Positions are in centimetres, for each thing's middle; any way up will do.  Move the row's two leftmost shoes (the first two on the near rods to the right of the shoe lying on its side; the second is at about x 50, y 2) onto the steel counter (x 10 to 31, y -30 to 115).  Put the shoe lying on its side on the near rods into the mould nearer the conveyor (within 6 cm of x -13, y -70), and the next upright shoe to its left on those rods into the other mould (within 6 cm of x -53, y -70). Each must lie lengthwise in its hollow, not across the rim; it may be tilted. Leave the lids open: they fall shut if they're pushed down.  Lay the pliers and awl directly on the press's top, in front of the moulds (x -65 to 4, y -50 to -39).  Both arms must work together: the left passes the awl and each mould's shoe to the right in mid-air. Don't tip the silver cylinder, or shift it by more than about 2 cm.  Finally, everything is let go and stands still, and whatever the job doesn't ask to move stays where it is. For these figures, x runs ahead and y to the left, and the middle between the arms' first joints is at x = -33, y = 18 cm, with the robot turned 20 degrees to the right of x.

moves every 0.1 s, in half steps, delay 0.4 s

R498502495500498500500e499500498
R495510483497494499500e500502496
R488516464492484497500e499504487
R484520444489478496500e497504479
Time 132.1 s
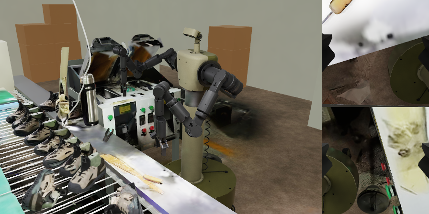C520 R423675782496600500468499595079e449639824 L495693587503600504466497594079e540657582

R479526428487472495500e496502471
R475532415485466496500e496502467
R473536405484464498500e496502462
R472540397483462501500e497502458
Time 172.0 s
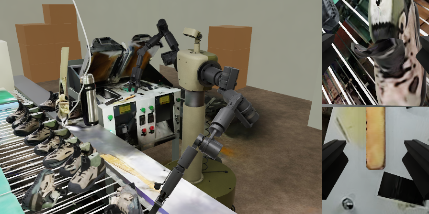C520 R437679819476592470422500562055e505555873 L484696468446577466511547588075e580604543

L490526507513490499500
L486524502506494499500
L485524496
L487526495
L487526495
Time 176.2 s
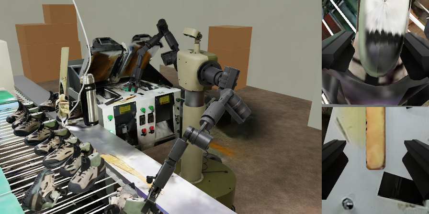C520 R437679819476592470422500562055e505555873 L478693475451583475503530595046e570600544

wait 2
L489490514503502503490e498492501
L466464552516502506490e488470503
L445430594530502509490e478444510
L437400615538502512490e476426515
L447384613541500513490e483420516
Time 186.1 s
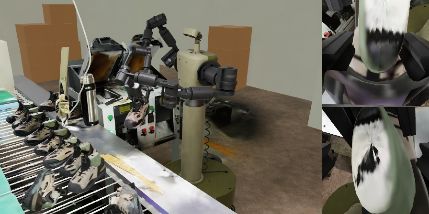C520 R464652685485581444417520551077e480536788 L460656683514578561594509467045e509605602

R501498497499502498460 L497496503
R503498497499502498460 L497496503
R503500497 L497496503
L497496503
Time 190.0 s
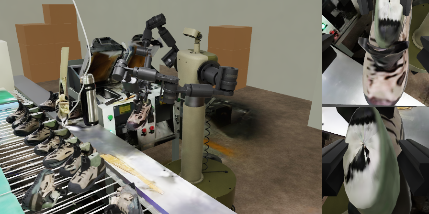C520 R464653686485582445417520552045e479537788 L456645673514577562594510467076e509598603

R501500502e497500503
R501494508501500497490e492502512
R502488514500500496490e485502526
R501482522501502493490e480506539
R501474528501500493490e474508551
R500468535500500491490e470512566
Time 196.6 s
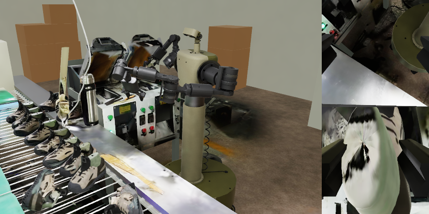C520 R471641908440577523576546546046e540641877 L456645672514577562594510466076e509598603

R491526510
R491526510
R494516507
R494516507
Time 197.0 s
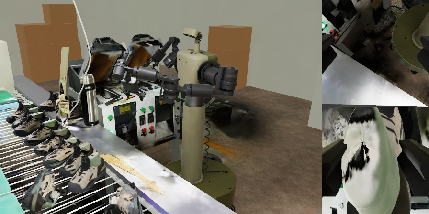C520 R469646911440577523576546545046e541644875 L456645672514577562594510466076e509598603

R491522510
R492526512e514510487
R491524510e515510489
R491524510
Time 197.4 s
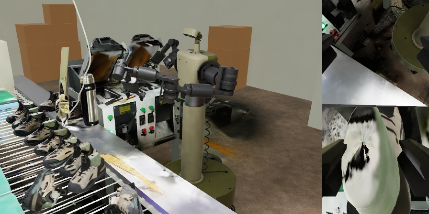C520 R468650913440577523576546545046e542647873 L456645672514577562594510466076e509598603

R492526512
R491526510
R494516507
R494516507
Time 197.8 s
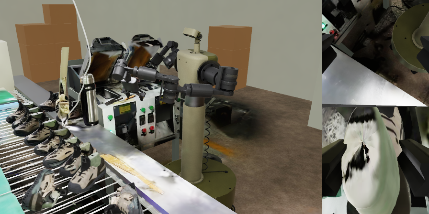C520 R466655915440577523576546545046e544649871 L456645672514577562594510466076e509598603

R493522510
R491524510
R490524511
R491524510
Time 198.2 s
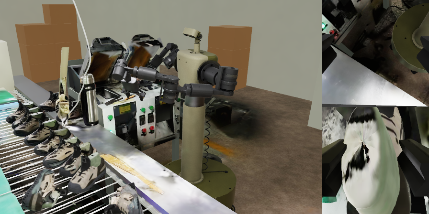C520 R464660917440577523576546545046e544651869 L456645672514577562594510466076e509598603

R491524510
R491524510
R494518507
R497512503
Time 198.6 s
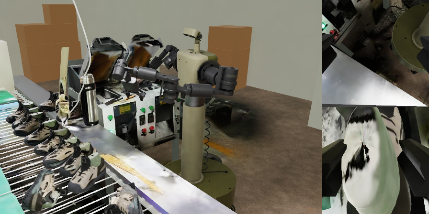C520 R463665919440577523576546545046e544653868 L456645672514577562594510466076e509598603

R498512501
R499514498
R500512500
R504512494e516504491
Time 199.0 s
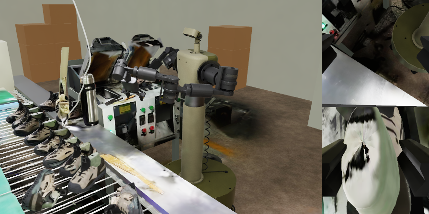C520 R461669921440577523576546545046e544655866 L456645672514577562594510466076e509598603

R508514488e520506485
R509516485
R510514487
R510514487
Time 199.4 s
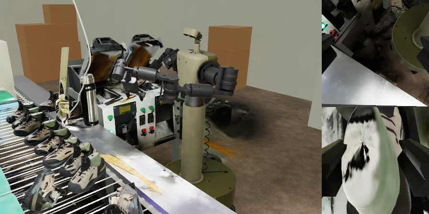C520 R461672921440576523576546545046e545656865 L456645672514577562594510466076e509598603

R511516484
R511518484
R511518484
R511518484
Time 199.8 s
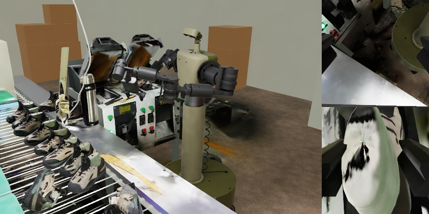C520 R463674919439576524576546546046e548658861 L456645672514577562594510466076e509598603

R511518484
R507512490498500501533
R504506498498500501533
R502502499499502498531e509494500
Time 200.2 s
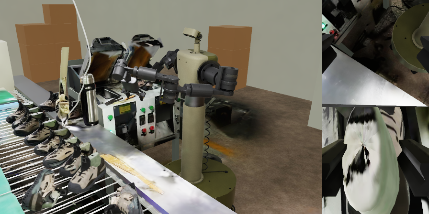C520 R464676916439575524575547547045e549660858 L456645672514577562594510466076e509598603

R502502499499500498513e508494503
hold
hold
hold
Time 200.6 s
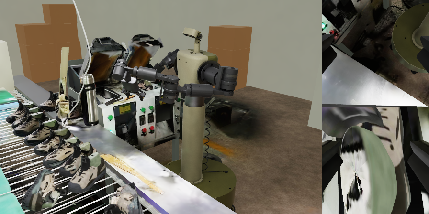C520 R465678914438575523575548546070e550662856 L456645672514577562594510466076e509598603

hold
R505490498
R510478498
R510474498
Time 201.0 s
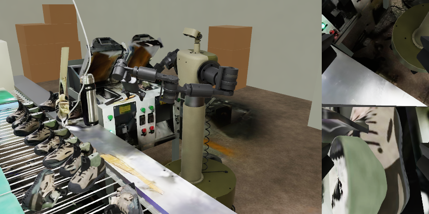C520 R465679915439576523576548545077e551661856 L456645672514577562594510466076e509598603

R510474498
R510476498
R508476499
R510474498
R510474498e516480511
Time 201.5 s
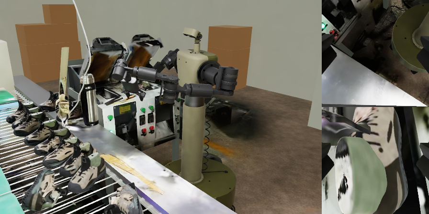C520 R467675914439576523575547545077e552659858 L456645672514577562594510466076e509598603

R510474498e516480511
R511476500
R506486499
hold
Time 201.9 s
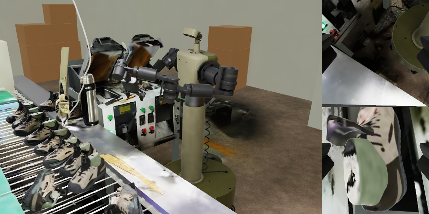C520 R469669914439576523575547545077e553657860 L456645672514577562594510466076e509598603

hold
hold
L493516494494496501500e499500503
L473564473476490504500e499500507
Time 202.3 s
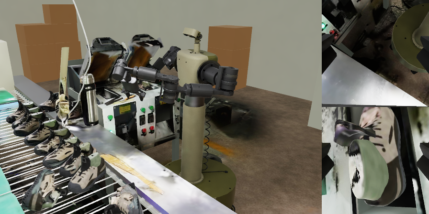C520 R471665914439576523575547546077e554654862 L456645672514577562594510466076e509598603

L446620436454484509500e497502512
L425656395435478516500e495504518
L412666355423480523500e494508520
L400652323416488533500e494510522
L394620309415496540500e495514519
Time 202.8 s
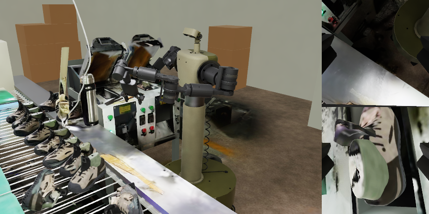C520 R471665914439576523575547546077e554654862 L452654667509585552595508470076e509598604

L393582318420508542500e495516518
L399550346427520539500e495516518
L412528384440528533500e496514515
L430516421454532525500e496512511
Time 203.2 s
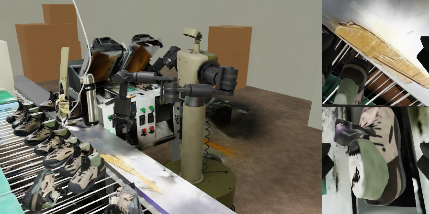C520 R471665914439576523575547545077e554654862 L432687635486599497596513477076e508599608

L451512454465526515500e498510510
L471506478480516509500e498510510
L489502496493508503500e499502503
hold
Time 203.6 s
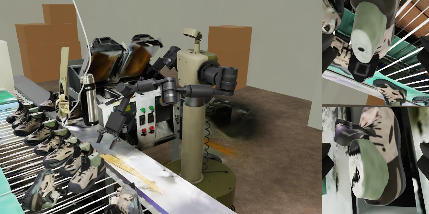C520 R471665914439576523575547545077e554654862 L412697606456579457586522454076e507603612

hold
hold
hold
L494508492503498501500
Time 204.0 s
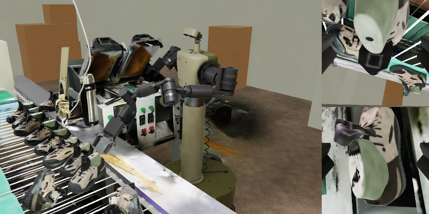C520 R471665914439576523575547545077e554654862 L407698601447570452579520443076e507604613

L487516486503498503500
L486520484502498504500
L488520483502496504500
L487520481503496503500
L489518485503498503500
L488520488
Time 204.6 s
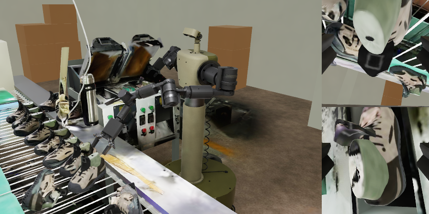C520 R471665914439576523575547545077e554654862 L405700599447570452580523444076e507606613

L486520489
L486520489
L486522489
L486524489
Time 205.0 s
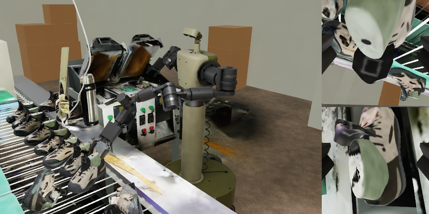C520 R471665914439576523575547545077e554654862 L402703595446569452580525446076e507611614

L489522490
L494512496500500500471
L499506503500500500471
L501502502500500500478
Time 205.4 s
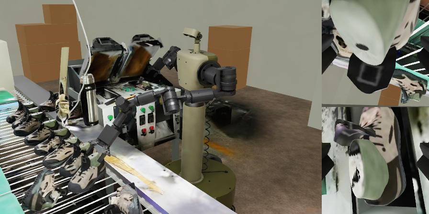C520 R471665914439576523575547545077e554654862 L399707592446569452580525446076e508618617

hold
hold
hold
L511502495
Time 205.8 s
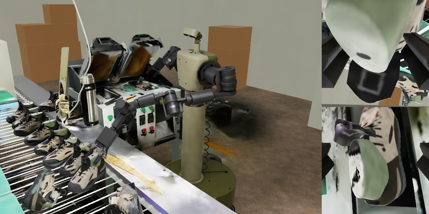C520 R471665914439576523575547545077e554654862 L397709592446569453580526446050e508623620

L522502490
L526502484
L520502487
L508496494499500498460
L500492500500500500460
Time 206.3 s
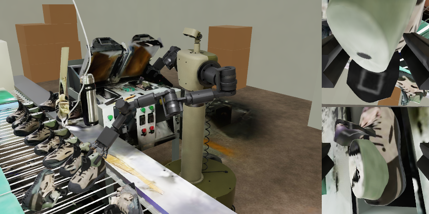C520 R471665914439576523575547545077e554654862 L398709591445569453580527446050e508621618

L500484500499500498460
L504476498498500496460
L504472498498500496460
L503468497
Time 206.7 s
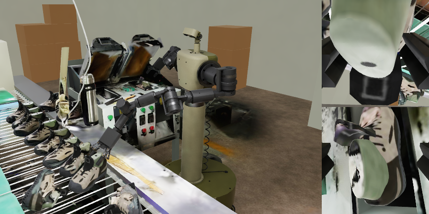C520 R471665914439576523575547545077e554654862 L402709590446569453580526446049e508616612

L501468497499500498490
L500474496
L501474497497500497490
L501472497
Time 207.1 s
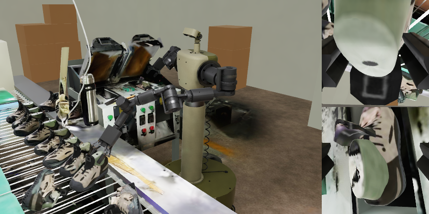C520 R471665914439576523575547545077e554654862 L404706590448571452581523446048e508613611

L501468497498500496490
L501468497498500495490
L500468496496500495490
L499474498
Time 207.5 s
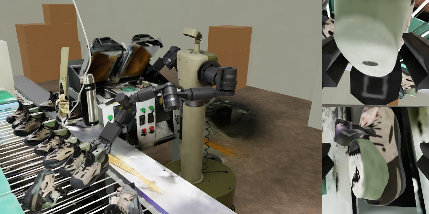C520 R471665914439576523575547545077e554654862 L404701589450571451581520445048e507609610

L498486501
L499494498
hold
hold
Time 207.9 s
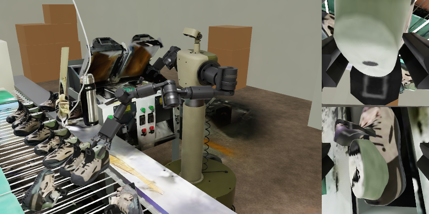C520 R471665914439576523575547545077e554654862 L405695589452572450582516445048e507606610

hold
L497496499
hold
hold
